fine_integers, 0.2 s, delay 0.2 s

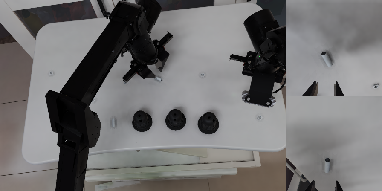R 418 -173 49, 24 -7 -97, 30 96 1, 23. L 423 103 51, -4 -18 -98, 71 -70 10, 22. Camera 0 11 849, 40 14 -90, 5 -99 -13
41827,-17322,4863,4340,28540,-429,2349,42287,10339,5106,27636,11364,-1554,2206

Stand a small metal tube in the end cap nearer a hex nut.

41846,-17289,4560,4337,28577,-441,2330,42670,10981,4667,26743,13604,-2711,2130
